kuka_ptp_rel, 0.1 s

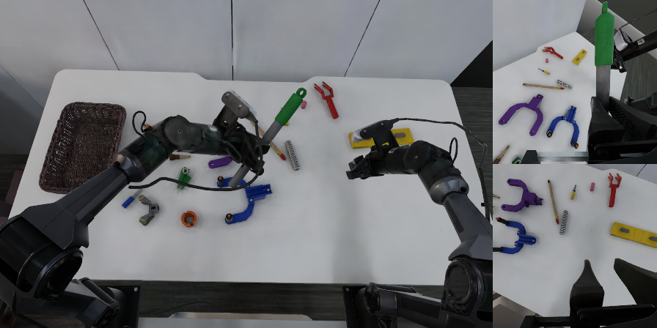R joints -7 82 -50 17 40 -43, 325 -302 174, 38 18 -91, 41 -91 -1, 45. L joints -34 95 -73 -50 38 44, 315 -35 285, 25 -74 -62, -78 -54 33, 20. Camera -9 15 903, 41 -3 -91, -1 -100 3

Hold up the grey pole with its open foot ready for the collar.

R: GRIP(46.0)
L: PTP_REL {A1 0.04, A2 0.01, A3 0.03, A4 -0.06, A5 -0.01, A6 0.09}
L: GRIP(0.0)
